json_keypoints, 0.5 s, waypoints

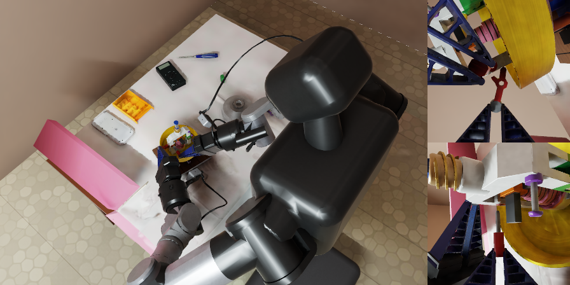R 389 54 122, 67 58 -46, -14 -51 -85, 10. L 456 87 133, 80 -57 -17, 11 42 -90, 13. Camera -42 415 1153, 32 -39 -86, -78 -62 -1
{"right": {"points": [309.1, -15.7, 177.3, 391.2, 62.1, 134.5, 386.9, 46.7, 109.0]}, "left": {"points": [359.0, 155.3, 153.4, 457.4, 94.0, 118.2, 453.7, 79.9, 148.0]}}

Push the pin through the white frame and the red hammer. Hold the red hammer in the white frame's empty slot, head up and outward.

{"right": {"points": [309.1, -15.7, 177.3, 390.5, 59.6, 130.2, 387.6, 49.3, 113.3]}, "left": {"points": [359.1, 153.2, 154.0, 457.5, 90.1, 124.8, 455.3, 81.5, 142.7]}}
